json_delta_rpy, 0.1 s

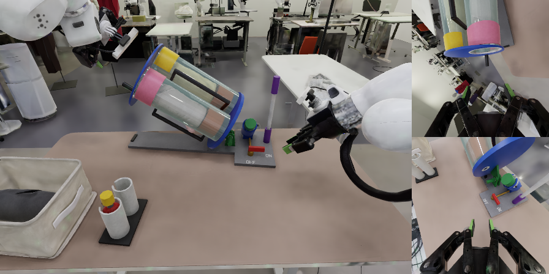R 467 -287 145, 35 55 -76, 85 -53 1, 41. L 590 247 396, 70 5 -71, -66 45 -61, 86. Camera -94 -39 568, 82 1 -57, 0 -100 -2

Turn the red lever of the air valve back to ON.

{"right": {"position": {"x": -0.3, "y": -0.1, "z": 1.5}, "rotation": {"roll": 0.0, "pitch": -0.2, "yaw": 0.1}, "grip": 0.95}, "left": {"grip": 1.00}}
